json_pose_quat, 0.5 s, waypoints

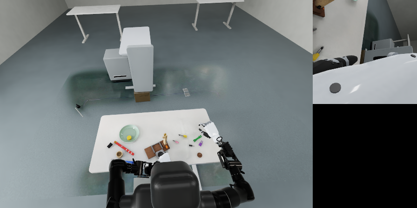R 478 -309 314, 54 73 -43, 51 12 85, 24, tips -26 118 185, -32 167 206, -38 125 157, -59 130 148, -79 136 140. L 330 -28 26, 20 8 -98, 40 -92 1, 23, tips 10 117 196, 12 175 203, 23 127 151, 45 133 146, 66 138 140. Camera -45 34 1238, 65 -2 -76, -5 -100 -2
{"right": {"position": [0.478, -0.309, 0.314], "rotation": [0.077, 0.397, 0.745, 0.530], "gripper": 0.024, "thumb": [-0.026, 0.118, 0.185], "index": [-0.032, 0.167, 0.206], "middle": [-0.038, 0.125, 0.157], "ring": [-0.059, 0.130, 0.148], "little": [-0.079, 0.136, 0.140]}, "left": {"position": [0.330, -0.028, 0.026], "rotation": [0.017, -0.973, -0.203, -0.107], "gripper": 0.023, "thumb": [0.010, 0.117, 0.196], "index": [0.012, 0.175, 0.203], "middle": [0.023, 0.127, 0.151], "ring": [0.045, 0.133, 0.146], "little": [0.066, 0.138, 0.140]}}

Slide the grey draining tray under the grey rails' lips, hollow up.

{"right": {"position": [0.478, -0.308, 0.314], "rotation": [0.077, 0.399, 0.744, 0.530], "gripper": 0.029, "index": [-0.032, 0.166, 0.206]}, "left": {"position": [0.339, -0.023, 0.025], "rotation": [0.018, -0.973, -0.204, -0.107], "gripper": 0.000}}
